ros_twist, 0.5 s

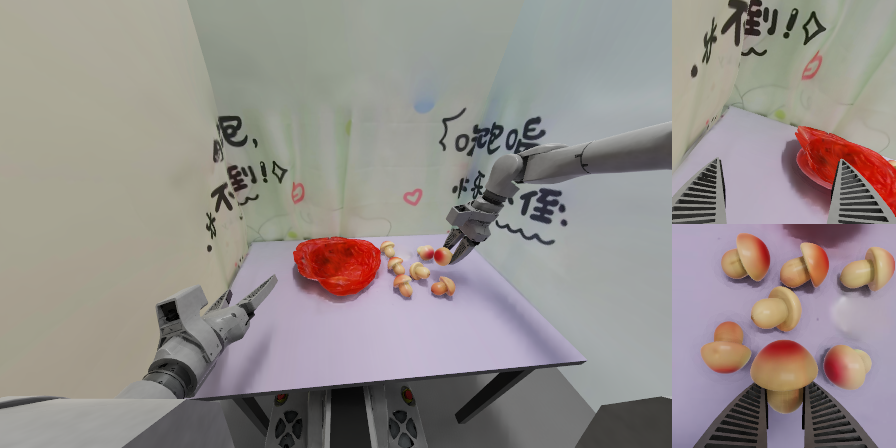R 414 -381 95, 5 19 -98, 99 10 7, 40. L 214 248 178, 94 -3 -35, 9 -94 32, 119. Base. Camera -116 28 583, 84 0 -54, 0 -100 -1

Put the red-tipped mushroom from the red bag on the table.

right_twist: {linear: {x: 0.000, y: -0.032, z: -0.115}, angular: {x: -0.01, y: 0.02, z: -0.01}}
right_gripper: {position: 0.000}
left_twist: {linear: {x: 0.000, y: 0.000, z: 0.000}, angular: {x: 0.00, y: 0.00, z: 0.00}}
left_gripper: {position: 0.119}
cmd_vel: {linear: {x: 0.000, y: 0.000}, angular: {z: 0.000}}
